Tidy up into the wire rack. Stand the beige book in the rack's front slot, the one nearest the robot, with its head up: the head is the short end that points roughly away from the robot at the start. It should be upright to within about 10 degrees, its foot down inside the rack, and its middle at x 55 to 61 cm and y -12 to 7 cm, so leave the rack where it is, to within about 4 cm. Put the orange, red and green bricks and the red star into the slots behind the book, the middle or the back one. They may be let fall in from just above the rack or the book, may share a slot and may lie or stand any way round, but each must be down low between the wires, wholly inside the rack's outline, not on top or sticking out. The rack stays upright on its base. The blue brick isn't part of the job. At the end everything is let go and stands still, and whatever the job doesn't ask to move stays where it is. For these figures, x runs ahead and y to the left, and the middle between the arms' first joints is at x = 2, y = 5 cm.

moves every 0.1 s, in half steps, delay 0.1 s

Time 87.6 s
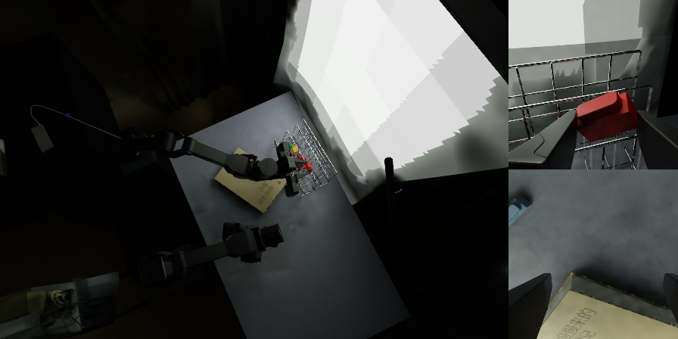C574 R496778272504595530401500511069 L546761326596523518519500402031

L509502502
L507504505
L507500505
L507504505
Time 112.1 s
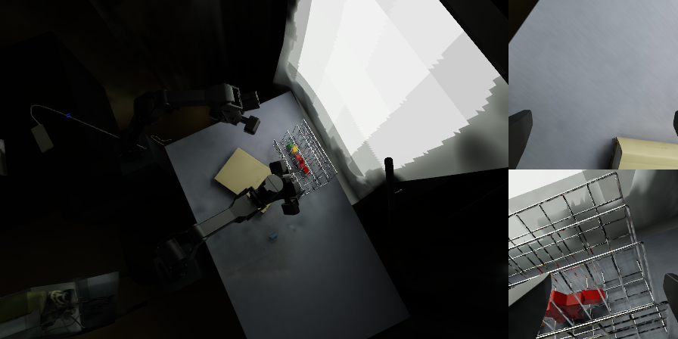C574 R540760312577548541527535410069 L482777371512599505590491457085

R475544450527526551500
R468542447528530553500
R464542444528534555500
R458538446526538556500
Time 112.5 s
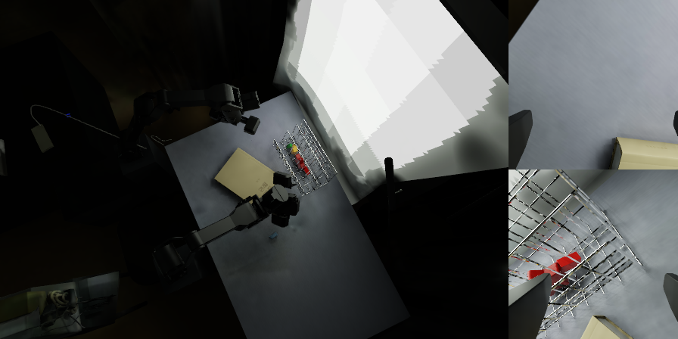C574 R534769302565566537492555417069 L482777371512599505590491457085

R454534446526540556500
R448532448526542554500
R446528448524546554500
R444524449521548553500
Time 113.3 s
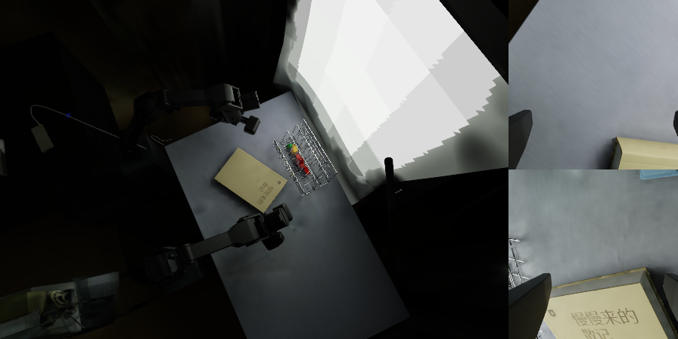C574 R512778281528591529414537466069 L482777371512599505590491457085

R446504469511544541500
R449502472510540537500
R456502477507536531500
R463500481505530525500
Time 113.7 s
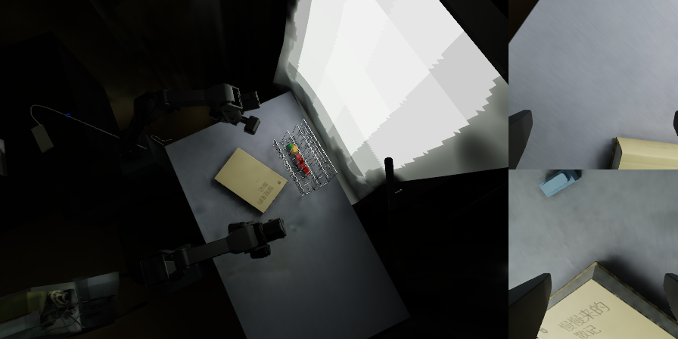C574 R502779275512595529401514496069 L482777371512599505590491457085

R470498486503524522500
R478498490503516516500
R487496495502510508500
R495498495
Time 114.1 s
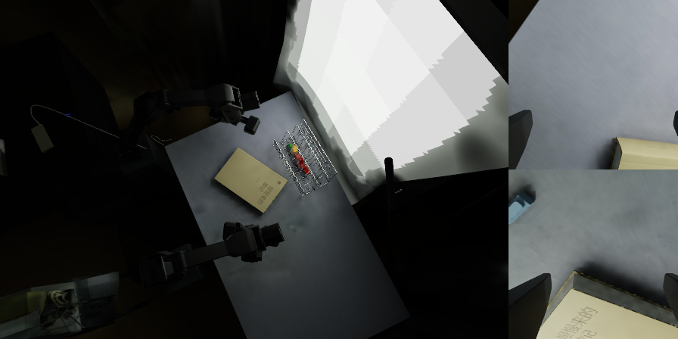C574 R497778272504595530401501511069 L482777371512599505590491457085

hold
hold
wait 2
L510502492502502500500
L534502466500510500500
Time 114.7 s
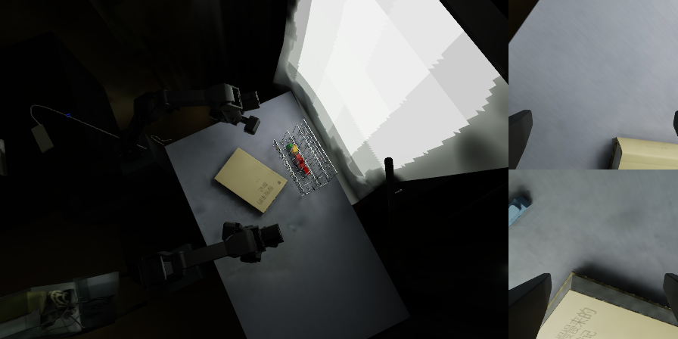C574 R496778272504595530401500512069 L482777371512599505590491457085

L558504435500518500500
L565508412500522498500
L557510414500520498500
L536508439500516500500
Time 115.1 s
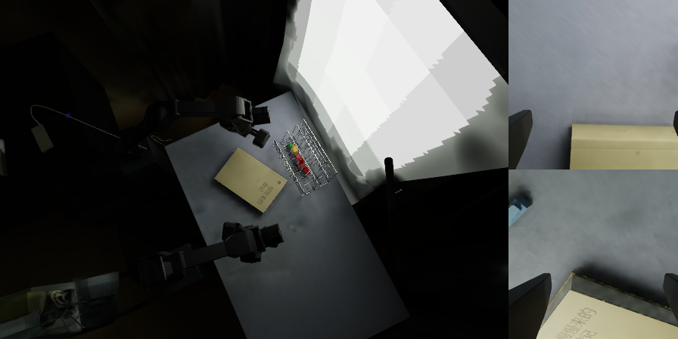C574 R496778272504595530401500512069 L492779358514599504584491446085

L515502474500506500500
L503500497
hold
hold
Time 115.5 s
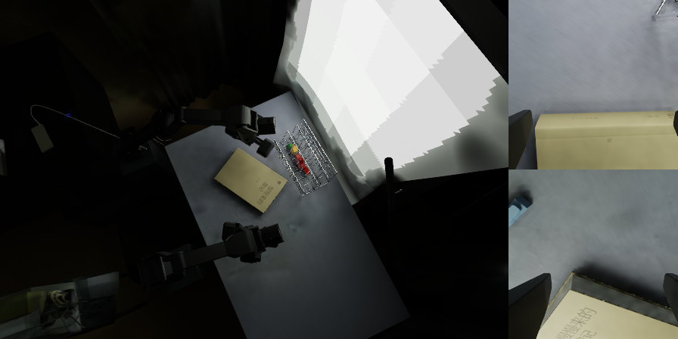C574 R496778272504595530401500512069 L496780353513599503581491443085

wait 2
L500512498
L502524498500502502500
L500528500501502504500
L500526500
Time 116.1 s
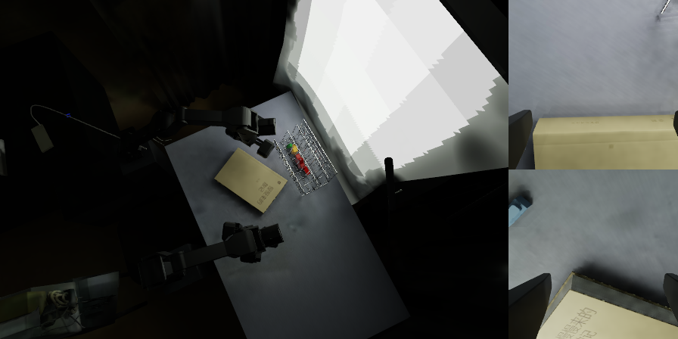C574 R496778272504595530401500512069 L496782352513599503581491443085

L500530500501500504500
L500530498499502506500
L500526500499500506500
L500526500499500506500
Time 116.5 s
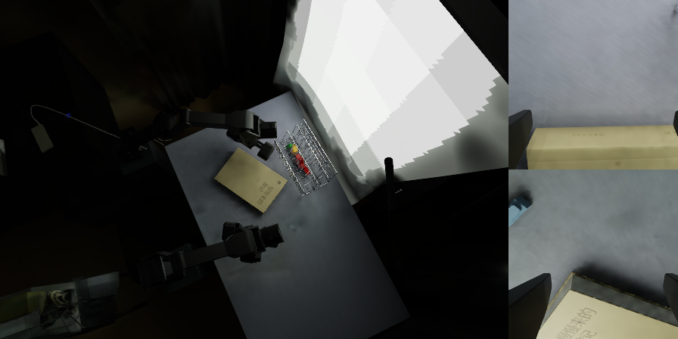C574 R496778272504595530401500512069 L495788352509600503581494442085

L498528502499500506500
L500528500499500506500
L500524498501500506500
L499520494501500506500
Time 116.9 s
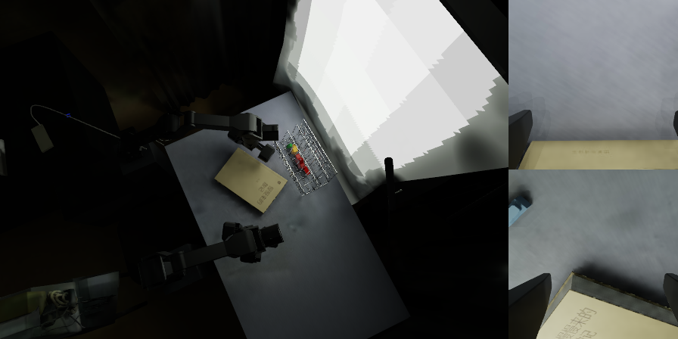C574 R496778272504595530401500512069 L495793353505600503581498442085

L494508491
L491500488
L491496488
L493496487
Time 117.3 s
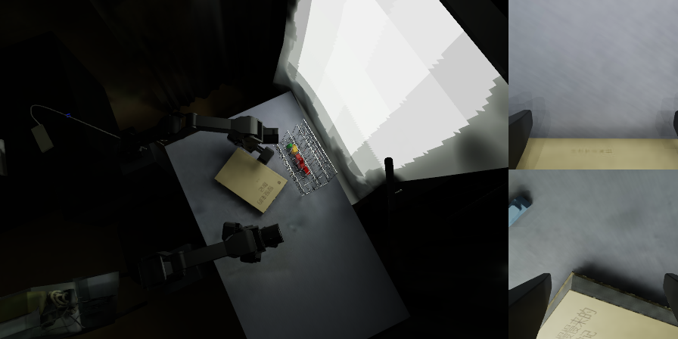C574 R496778272504595530401500512069 L494795351503600503581500442085

L487496486498496500500
L482496483500494500500
L480496484500492498500
L479498480500492500500
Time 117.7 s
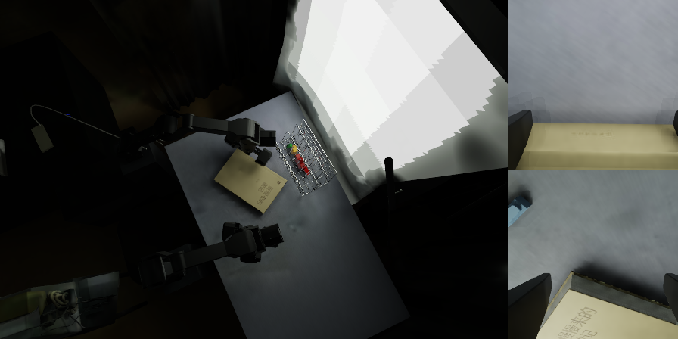C574 R496778272504595530401500512069 L491794348503600504583500444085

L479500480498490500500
L477502478498490502500
L477502480498490500500
L477502480498490500500
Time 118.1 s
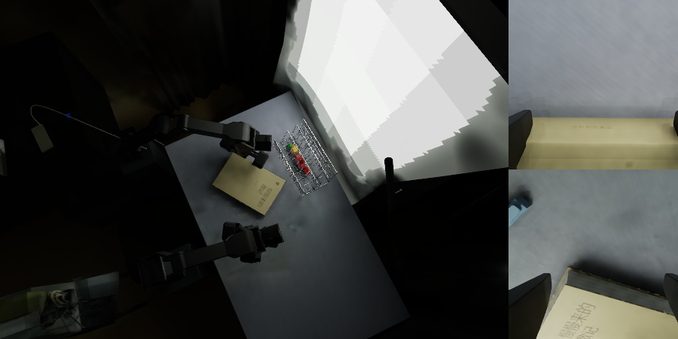C574 R496778272504595530401500512069 L488793345503600504587499450085

L479502478498488502500
L479500478500488502500
L479502478500490500500
L479502478498490500500
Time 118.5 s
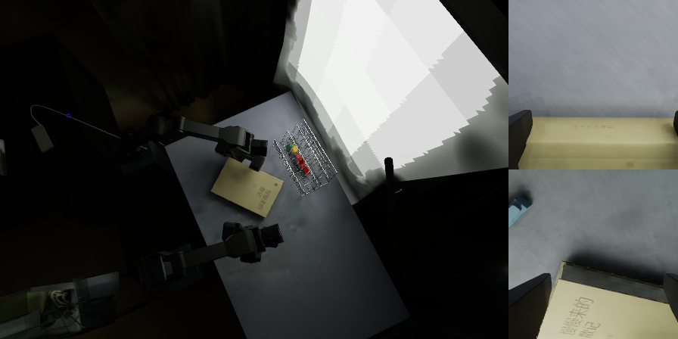C574 R496778272504595530401500512069 L484793341503600504590499457085

L481502477498488500500
L480502476498488500500
L480500476500490500500
L481502477500490502500
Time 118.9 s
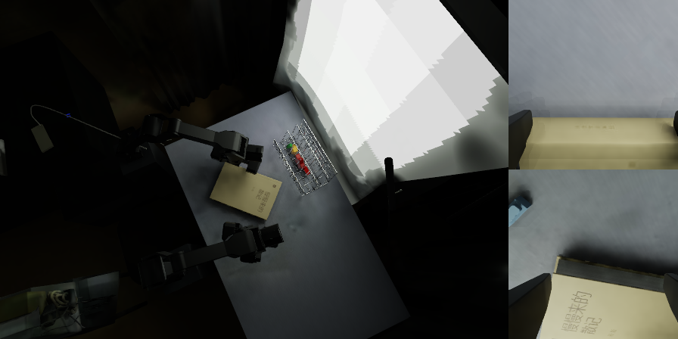C574 R496778272504595530401500512069 L480793336503600504593499464085

L483500477498488502500
L482500475498488500500
L484500475498488500500
L484500475498490500500
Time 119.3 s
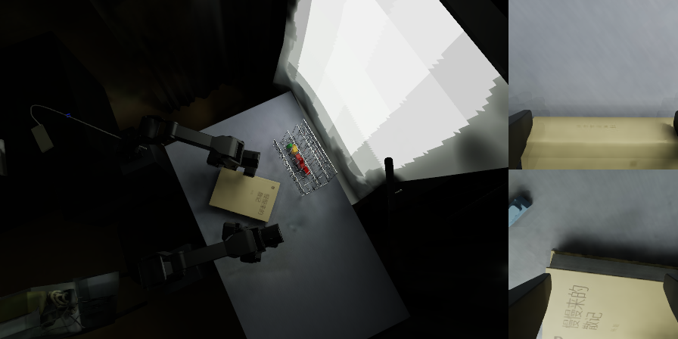C574 R496778272504595530401500512069 L477793332502600504596499472085

L484500475500490500500
L484500475500490500500
L484502473500490500500
L484502475498488500500
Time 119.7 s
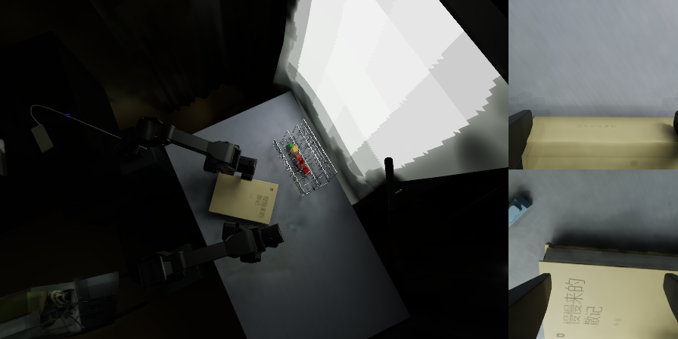C574 R496778272504595530401500512069 L474793327502600505598499479085

L484500475498488500500
L488498474498490500500
L492486490500494502500
L497470507
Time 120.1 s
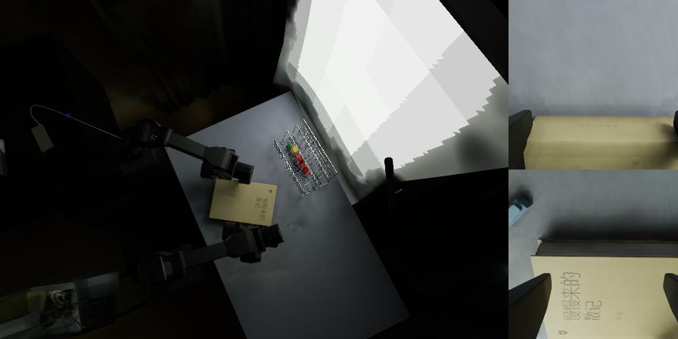C574 R496778272504595530401500512069 L472793323501600504599499486085

L504452518
L503442522
L502446520
L501456516
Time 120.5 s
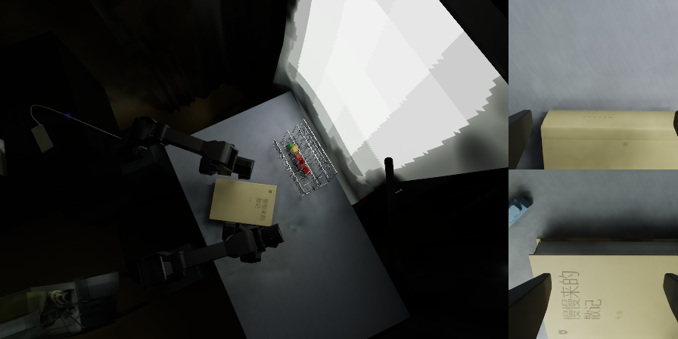C574 R496778272504595530401500512069 L472784326501600504599500487085

L500478510
L500492502
hold
hold
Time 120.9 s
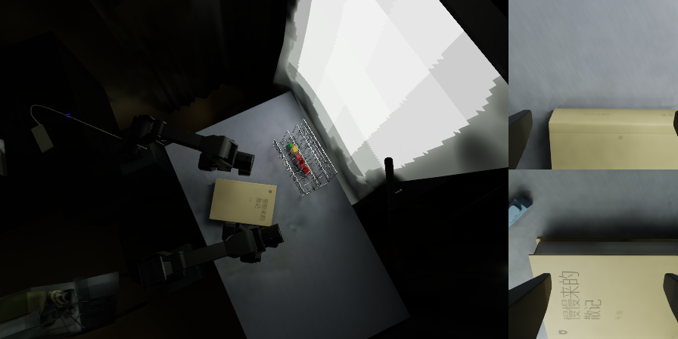C574 R496778272504595530401500512069 L472779327501600504599500487085

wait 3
L500500500500504498500
L502500500498508498500
L504500499498512500500
L506498499498516498500
L508502498498520498500
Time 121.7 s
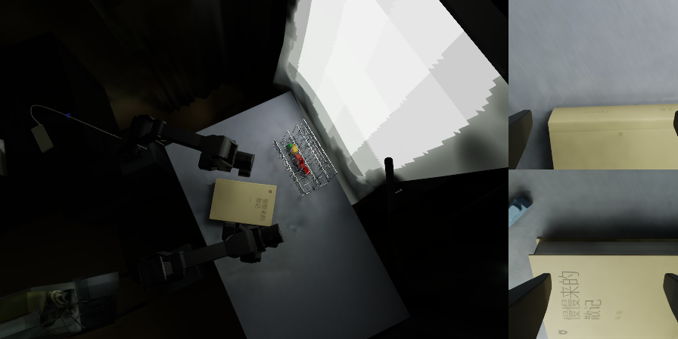C574 R496778272504595530401500512069 L473779327501600503598499481085

L507502496498524498500
L508500498498528498500
L510500498496532499500
L511500496495534497500
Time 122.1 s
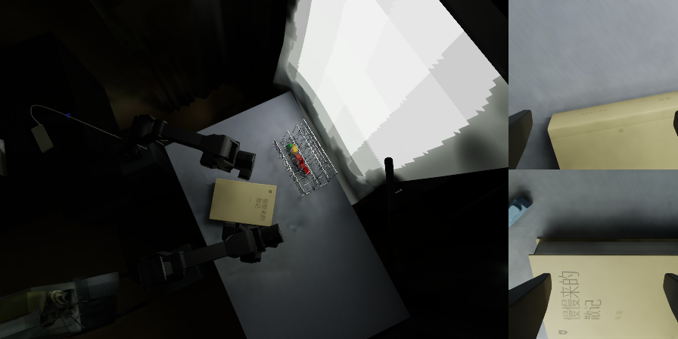C574 R496778272504595530401500512069 L474780326503600501593498464085

L513500495495536497500
L514500497497540495500
L514500497497542495500
L513500495497544495500
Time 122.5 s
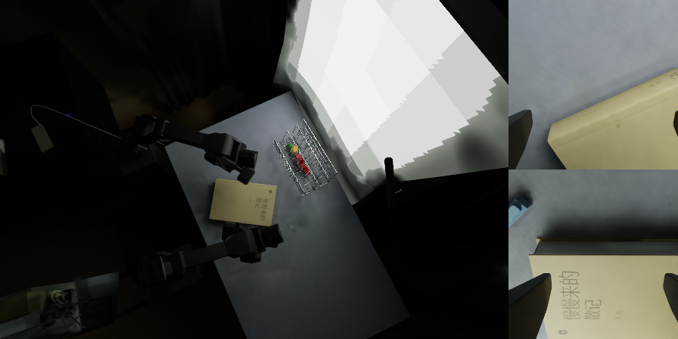C574 R496778272504595530401500512069 L476780326505600496581494442085

L516500497496546493500
L517500494496548493500
L518500496496548491500
L516498497496550491500
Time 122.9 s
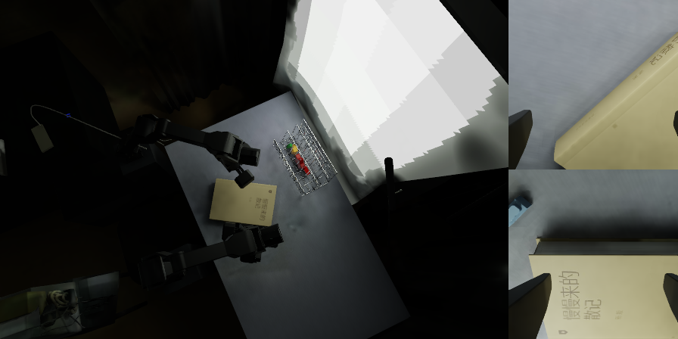C574 R496778272504595530401500512069 L479780325507599491559488420085

L516500499498552490500
L518500496497552488500
L518498496497552486500
L518498498499552486500
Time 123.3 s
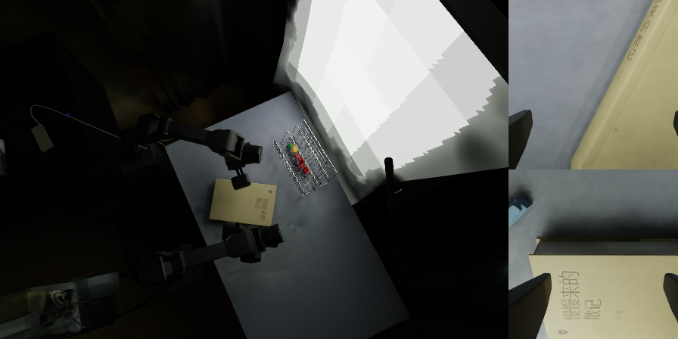C574 R496778272504595530401500512069 L482780325510598485526483405085

L518498498501554485500
L518498498501554485500
L518496498499552486500
L520498496501552484500
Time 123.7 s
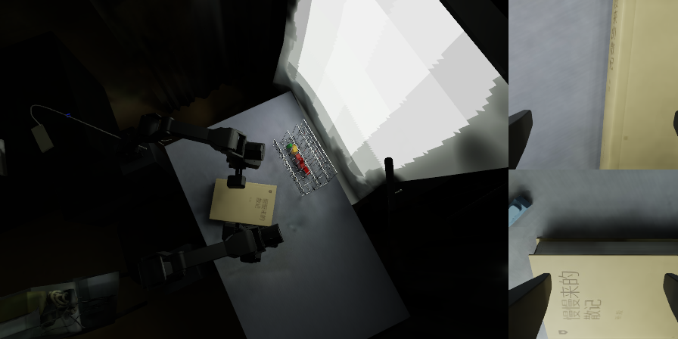C574 R496778272504595530401500512069 L486779325513597480488481403085

L520498496500552482500
L518498498503552483500
L516498499503550483500
L516496499502548481500
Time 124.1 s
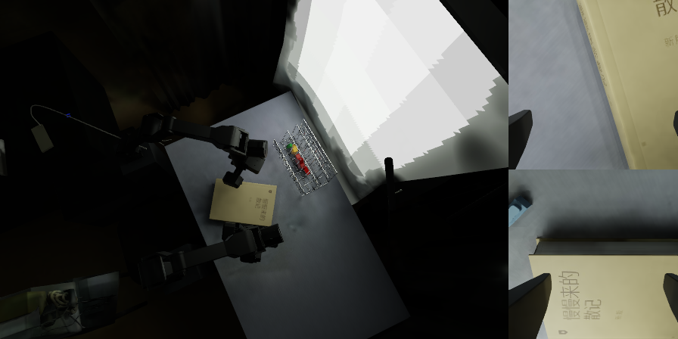C574 R496778272504595530401500512069 L490779325516595474453485413085

L516498499502548481500
L516496499503546483500
L516496499503544483500
L514496499502540481500
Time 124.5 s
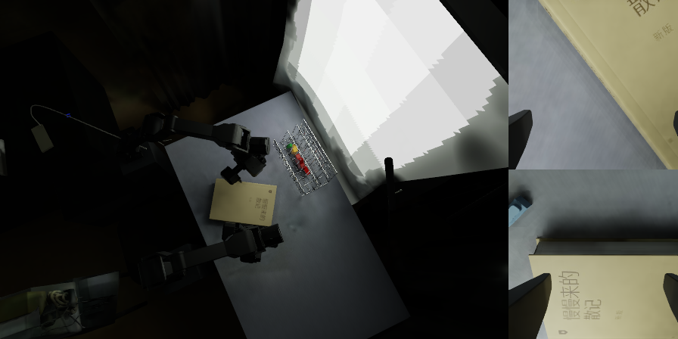C574 R496778272504595530401500512069 L493778325519593469426493433085

L513496501504538481500
L512498499504536483500
L512496499503534485500
L512498499503530487500
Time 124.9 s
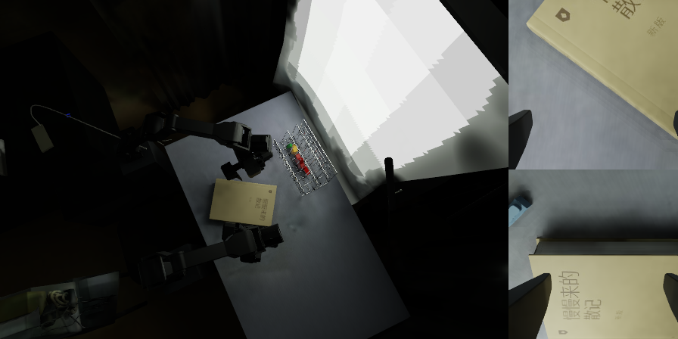C574 R496778272504595530401500512069 L496778325521592466411503454085

L510498500503526487500
L508498500503524487500
L506498501502522489500
L506498501502518491500
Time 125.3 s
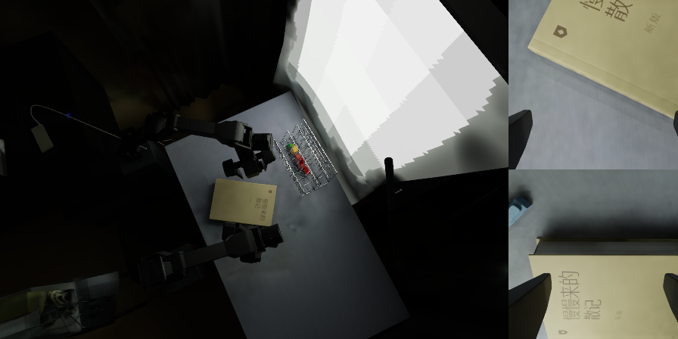C574 R496778272504595530401500512069 L498777325523590463405512471085

L506500499503514493500
L504500499501510494500
L502500502501506496500
hold
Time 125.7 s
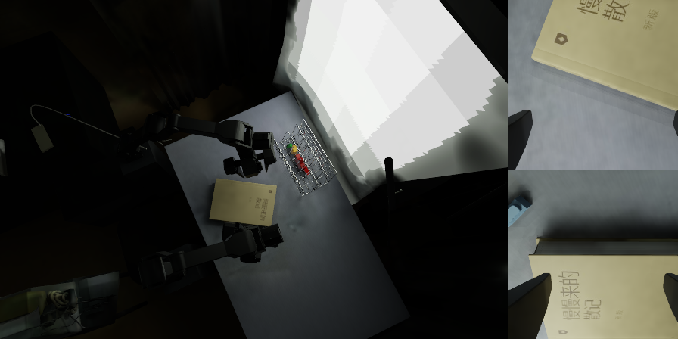C574 R496778272504595530401500512069 L499777325523589462404516479085

hold
hold
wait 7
R500510502 L502512498500500500478
R500520502 L503522497500500502478
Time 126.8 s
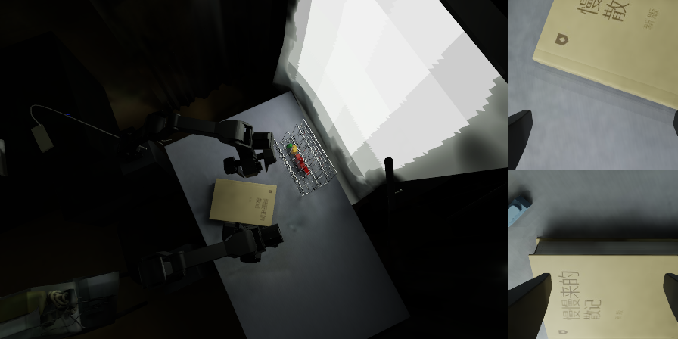C574 R496778272504595530401500512069 L499777325524589462404517480080

R502526500 L506524499500500500465
R502526500 L505522497500500500486
R502526500 L505524497500500500467
R502524502 L505526497498500500488
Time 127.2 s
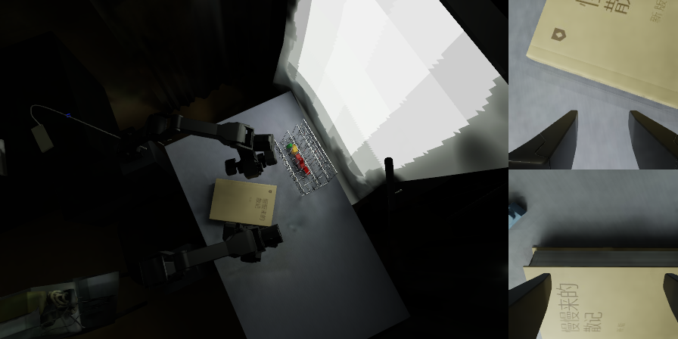C574 R496783272504595530401501512069 L500782324523590462403517480029

R502524502 L504526499500500500480
R502526502 L502524498
R502526502 L502524498500500500487
R502526502500502502500 L502526498
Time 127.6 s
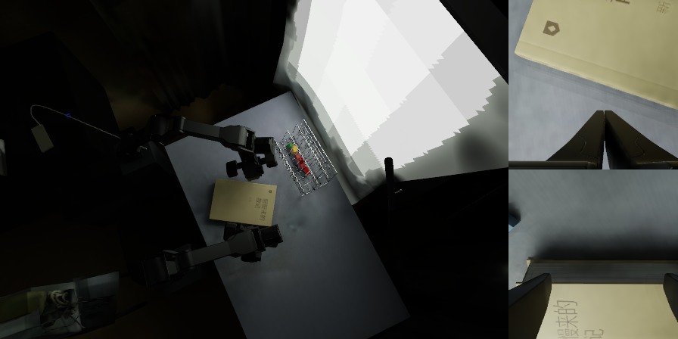C574 R497788272504595530401501512069 L500787324523590462403517480000

R502524502 L501526496
R501526504 L500526498
R501516504 L500516498
R500516502 L500514498
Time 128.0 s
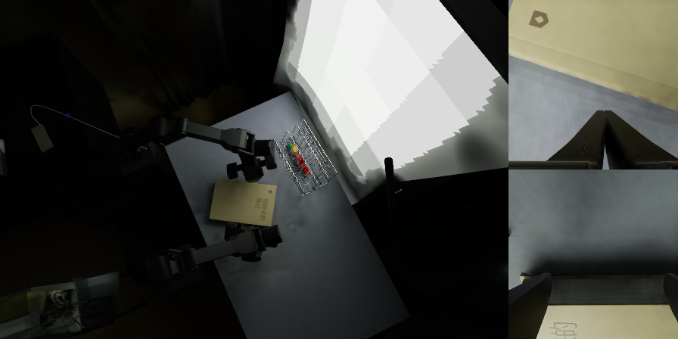C574 R497792273504595530401500513069 L500792324523590462403517481000

R500518500 L502516498
R500516502 L502516498
R501508504 L499510496
R501506506 L499508494
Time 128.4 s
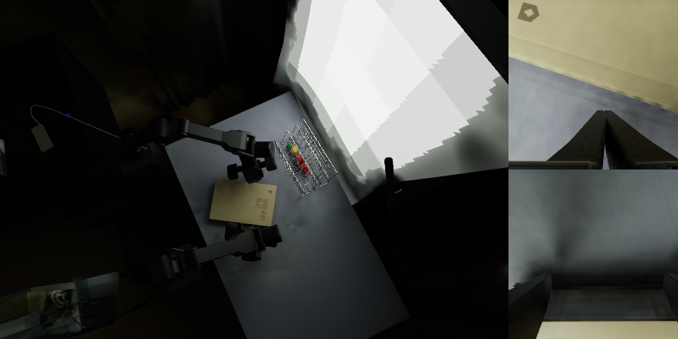C574 R497795273504595530401500513069 L500795323523589462403517481000

R501504506 L501504494
R501502506 L501502494
R501500506 L499500494
R501500506 L499500494
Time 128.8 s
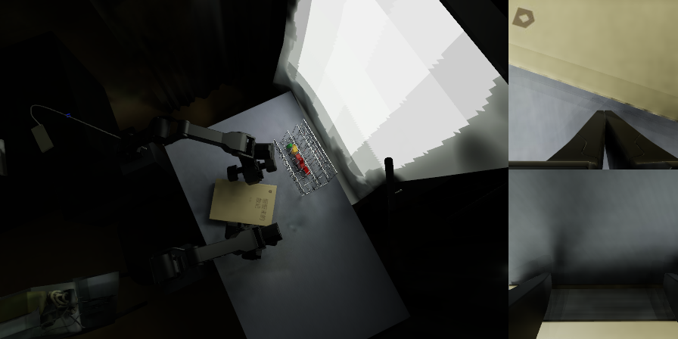C574 R497796274504595530401500513069 L500795322523589462403517481000

R501500506 L499500494
R501500506502500498500 L498498492
R503498505 L496500493498502500500
R501500506502498500500 L498498492
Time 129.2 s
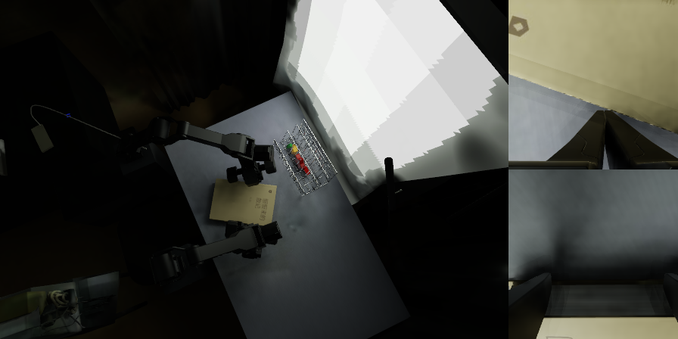C574 R497796275504595530401500513069 L500795321523589462403517481000

R503498505 L498498490
R504496507502498500500 L497496486496502501500
R504496507503498497500 L497496484
R502496508 L497498486
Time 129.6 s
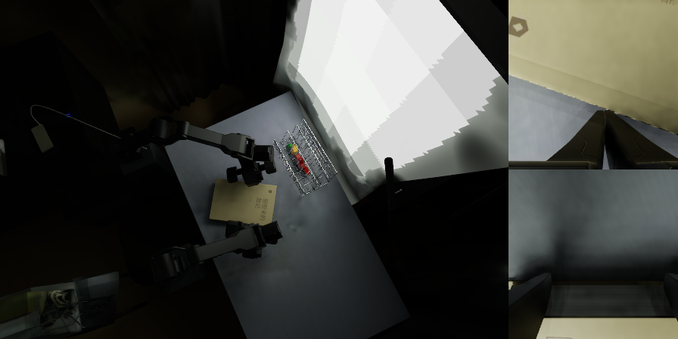C574 R497796275504595530401500512069 L500795321523589462403517480000

R500496510 L497498484498504500500
R503494512 L494494483496504501500
R502492510504498499500 L496494480496506501500
R504490511506498499500 L495494477496506501500
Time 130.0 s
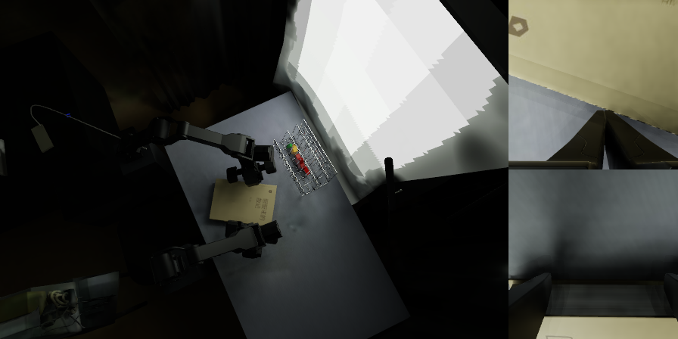C574 R497796275504596529401501512069 L500795321523590462403517480000

R505490513507498496500 L495494475496506499500
R505488515505498497500 L492494473494506499500
R503490514506498499500 L492494473494506501500
R505488513505498497500 L493494475494504501500
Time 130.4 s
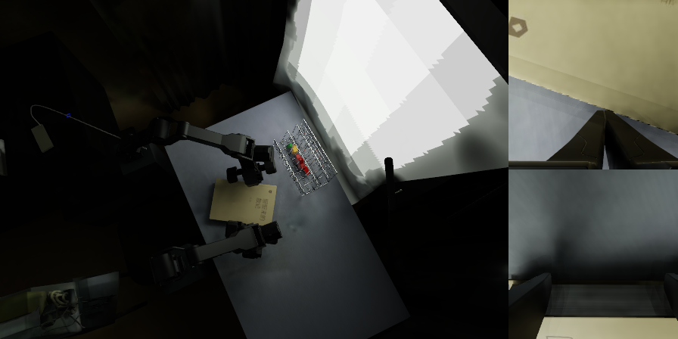C574 R497796275504596529401501512069 L500795321523590462403517481000

R505490513505498497500 L493494475494504501500
R503492514506498499500 L493496475496506501500
R503492514 L495494477496506499500
R503492514505498497500 L495494475494506499500
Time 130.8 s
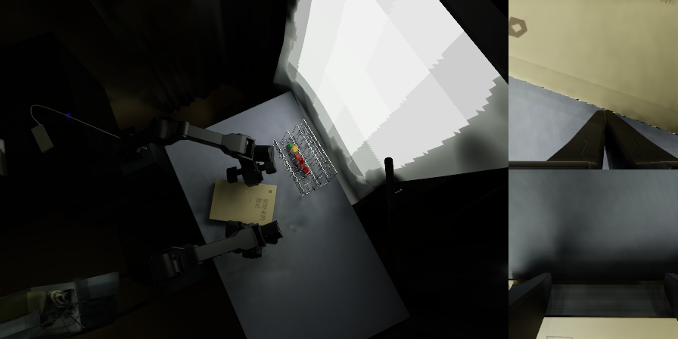C574 R497796275504596529401501512069 L500795321523590462403517481000

R503492514505498497500 L493494475494504501500
R503492514 L493496475494504501500
R503490514 L495494477496506501500
R505490513 L493496477496506501500
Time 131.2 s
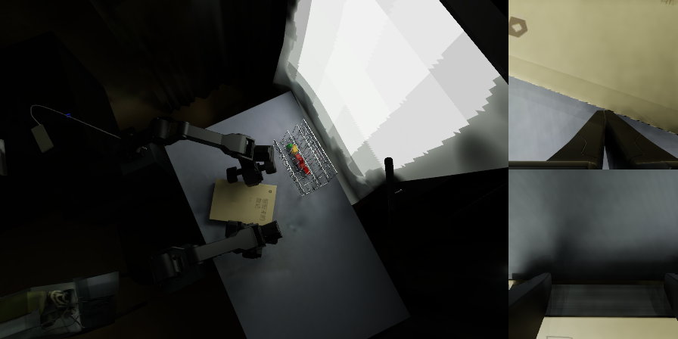C574 R497796275505596529401501512069 L500795321523590462403517481000

R503492514 L495494475494506501500
R505492513 L495496475494504501500
R505492513 L495494477496504499500
R503490514 L493496475496506501500
